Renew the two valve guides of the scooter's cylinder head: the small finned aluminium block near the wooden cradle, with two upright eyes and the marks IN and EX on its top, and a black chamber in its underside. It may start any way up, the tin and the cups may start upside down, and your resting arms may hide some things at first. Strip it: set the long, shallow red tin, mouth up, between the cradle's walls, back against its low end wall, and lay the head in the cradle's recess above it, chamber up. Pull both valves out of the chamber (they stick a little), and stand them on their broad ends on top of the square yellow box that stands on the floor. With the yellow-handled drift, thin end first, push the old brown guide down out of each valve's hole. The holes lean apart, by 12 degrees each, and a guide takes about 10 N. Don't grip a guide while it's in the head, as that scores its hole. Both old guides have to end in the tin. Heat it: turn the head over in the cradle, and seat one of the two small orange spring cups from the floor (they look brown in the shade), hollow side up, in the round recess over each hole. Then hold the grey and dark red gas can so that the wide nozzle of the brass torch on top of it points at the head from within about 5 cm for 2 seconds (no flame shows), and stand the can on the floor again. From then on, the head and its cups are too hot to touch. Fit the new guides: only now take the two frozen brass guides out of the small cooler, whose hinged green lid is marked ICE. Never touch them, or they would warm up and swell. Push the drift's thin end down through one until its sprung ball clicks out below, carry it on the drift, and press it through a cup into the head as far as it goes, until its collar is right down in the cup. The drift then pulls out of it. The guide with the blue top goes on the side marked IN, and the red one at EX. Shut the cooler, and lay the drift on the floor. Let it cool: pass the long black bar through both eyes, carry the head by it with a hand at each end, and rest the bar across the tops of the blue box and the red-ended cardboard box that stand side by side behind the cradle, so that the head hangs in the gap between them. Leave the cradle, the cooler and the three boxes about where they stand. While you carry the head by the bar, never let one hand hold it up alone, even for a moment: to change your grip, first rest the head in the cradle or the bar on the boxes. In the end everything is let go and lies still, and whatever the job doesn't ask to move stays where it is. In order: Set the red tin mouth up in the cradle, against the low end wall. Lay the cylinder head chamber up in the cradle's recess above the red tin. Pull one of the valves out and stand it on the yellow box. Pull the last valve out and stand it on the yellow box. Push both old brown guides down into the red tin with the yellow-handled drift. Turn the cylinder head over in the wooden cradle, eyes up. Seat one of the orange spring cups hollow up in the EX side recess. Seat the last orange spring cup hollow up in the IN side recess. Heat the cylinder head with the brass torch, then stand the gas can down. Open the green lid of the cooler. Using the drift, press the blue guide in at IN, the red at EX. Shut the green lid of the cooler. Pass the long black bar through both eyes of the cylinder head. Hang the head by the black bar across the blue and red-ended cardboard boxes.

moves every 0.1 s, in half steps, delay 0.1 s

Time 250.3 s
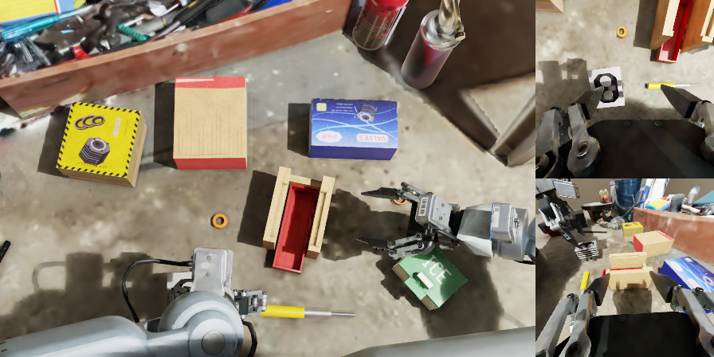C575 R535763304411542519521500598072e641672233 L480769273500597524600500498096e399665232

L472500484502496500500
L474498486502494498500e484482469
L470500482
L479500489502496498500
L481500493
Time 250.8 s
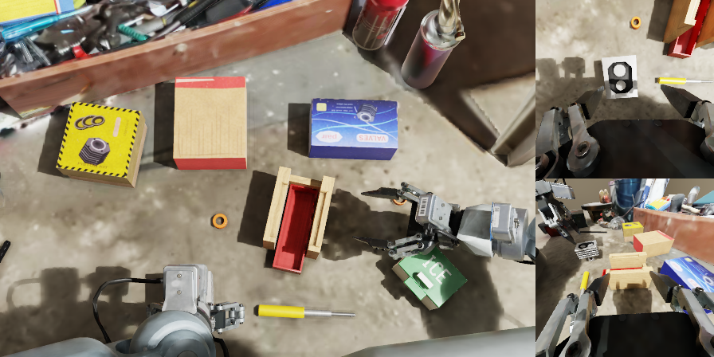C575 R535763304411542519521500598072e641672233 L474769270500597525600500502096e395661226

L485500492500496500500
L487500494
L487498494502496500500
L487498494
L491500493
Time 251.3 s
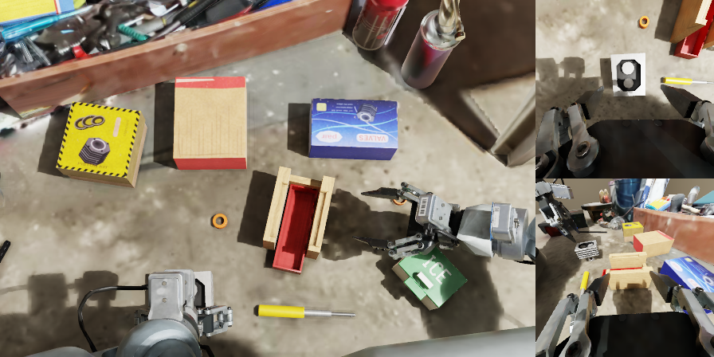C575 R535763304411542519521500598072e641672233 L470769268499597526600500505096e393658224

L494500497
hold
hold
hold
L503522510500498500500
L501542520
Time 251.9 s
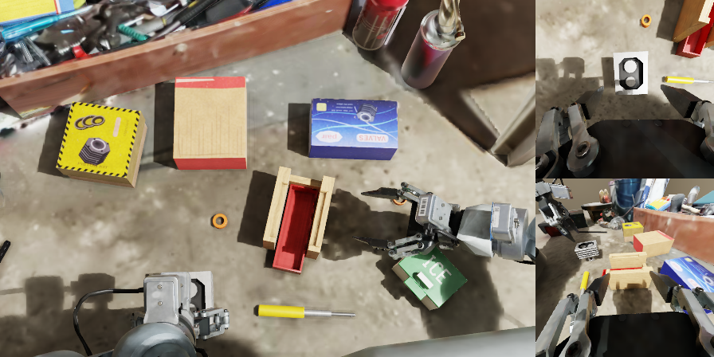C575 R535763304411542519521500598072e641672233 L470770268499597526600500505096e393657223

L497536518
L492528513
L498528512
L497522510
L495520507
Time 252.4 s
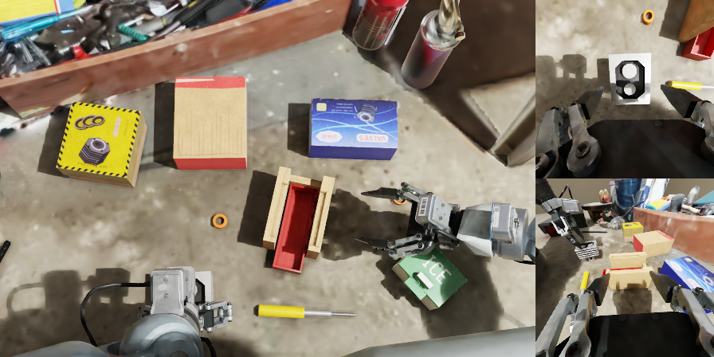C575 R535763304411542519521500598072e641672233 L470777271499597526600499506096e395661225

L497520508
L497522508
L497514504
L497512504
L499514504
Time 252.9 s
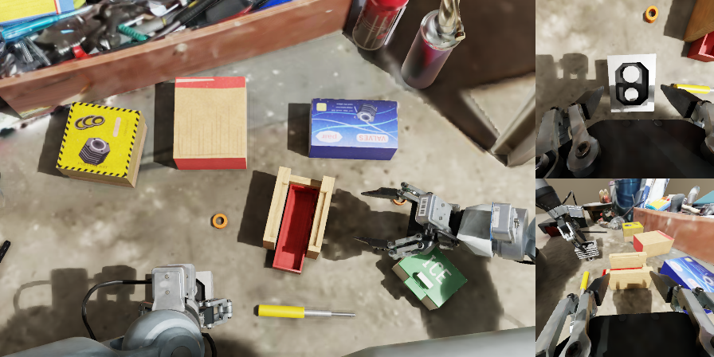C575 R535763304411542519521500598072e641672233 L470781272499597526600500506096e397663226

L497516504
L497516504
L497514504
L500508502500498500460
L498504500500498500460
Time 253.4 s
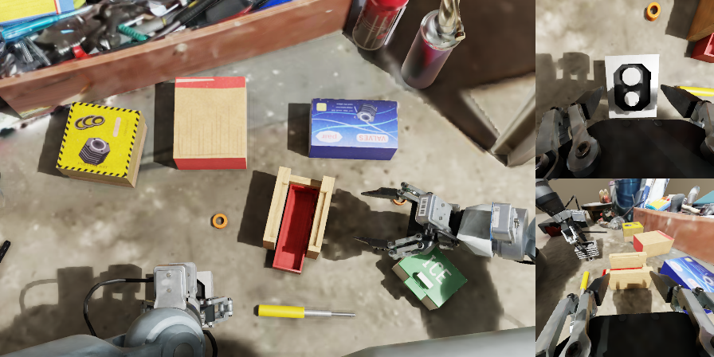C575 R535763304411542519521500598072e641672233 L470784273499597526600500506091e398664227

L498502500500500500460
L500502500500500500460
L500500500500500500460
L500500500500500500460
hold
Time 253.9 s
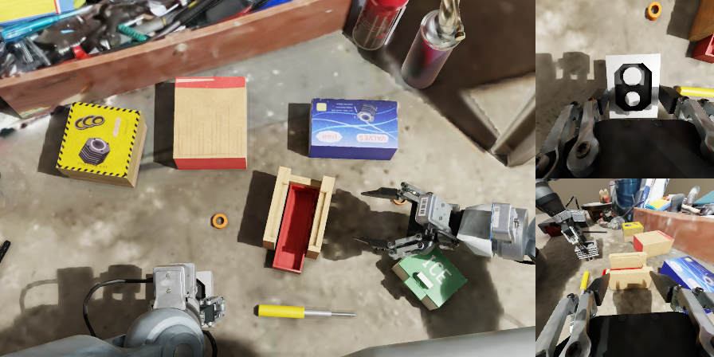C575 R535763304411542519521500598072e641672233 L469784273499597526600500506072e397664226

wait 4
L500498500
L500494500
L500492500
L500488502
L503484505
L503468506
L503454508
L505444511
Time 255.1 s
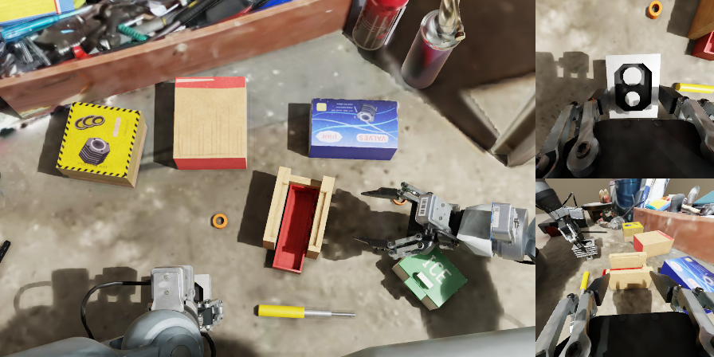C575 R535763304411542519521500598072e641672233 L469780271498597525600500506072e396662226

L507444511
L508444513
L508446515
L523432525502504498490
L536422533502506498490
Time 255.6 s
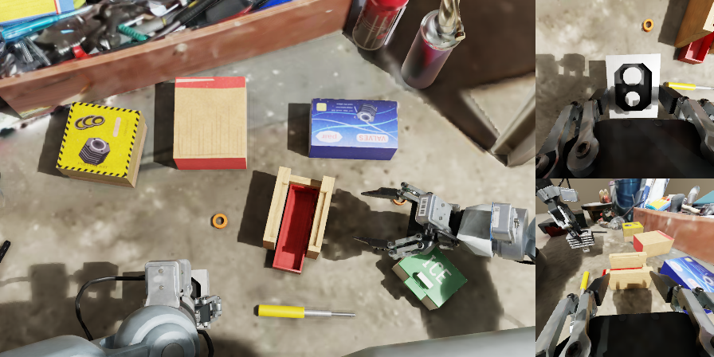C575 R535763304411542519521500598072e641672233 L469769272498597524600500506072e394659226

L559416555505508497490e515522522
L572420565504512499490e527538536
L573442567505512497490
L568464564505510497490
L556478558504508501490
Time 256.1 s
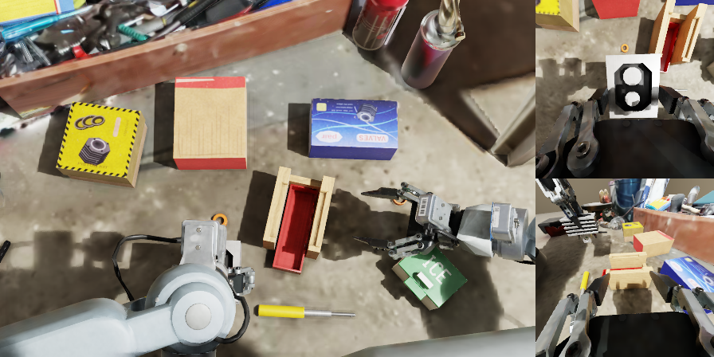C575 R535763304411542519521500598072e641672233 L483755282501597524600499497072e399664233

L535484541504506501490
L535490541504506501490
L544496547502508500490
L563494557502510498490
L533494541504506501490e523498554
